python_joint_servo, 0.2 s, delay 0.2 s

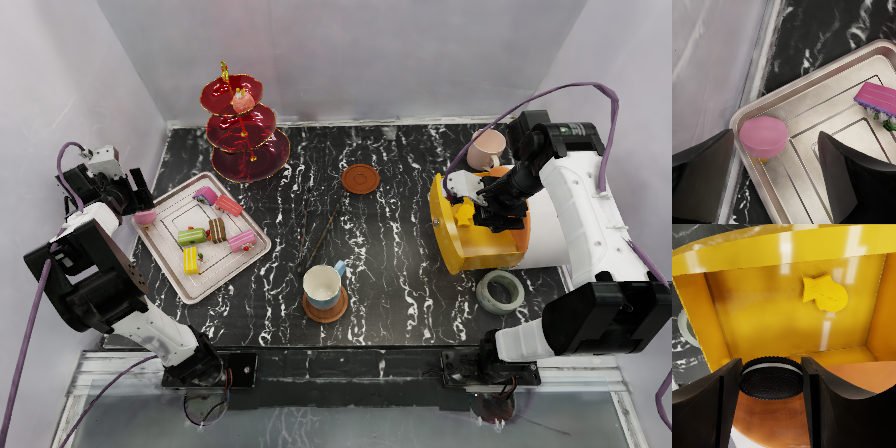R joints 1 84 88 -88 -15 -91, 259 -295 216, 11 25 -96, 99 1 11, 46. L joints 37 98 61 0 20 12, 398 533 112, 80 17 -57, 23 -97 3, 68. Camera -125 9 848, 51 2 -86, 0 -100 -2
right.servo_j([0.016, 1.461, 1.531, -1.529, -0.263, -1.583])
right.gripper.move(0.046)
left.servo_j([0.641, 1.719, 1.068, -0.008, 0.342, 0.208])
left.gripper.move(0.068)

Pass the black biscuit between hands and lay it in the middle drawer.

right.gripper.move(0.000)
left.servo_j([0.649, 1.764, 1.028, 0.088, 0.306, 0.206])
left.gripper.move(0.067)
